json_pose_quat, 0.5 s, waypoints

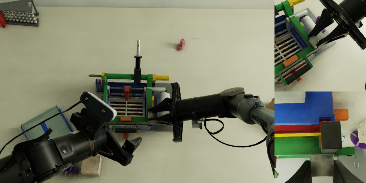R 270 -70 106, 1 86 -51, -100 2 1, 24. L 192 19 226, 46 -56 -69, -62 -76 20, 99. Camera 3 2 849, 42 -3 -91, 0 -100 4
{"right": {"position": [0.270, -0.070, 0.106], "rotation": [0.350, -0.607, 0.622, 0.349], "gripper": 0.024}, "left": {"position": [0.192, 0.019, 0.226], "rotation": [0.219, 0.878, -0.272, 0.329], "gripper": 0.099}}

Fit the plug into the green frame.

{"right": {"position": [0.270, -0.090, 0.115], "rotation": [0.349, -0.610, 0.620, 0.350], "gripper": 0.037}, "left": {"position": [0.192, 0.020, 0.226], "rotation": [0.219, 0.877, -0.273, 0.329]}}
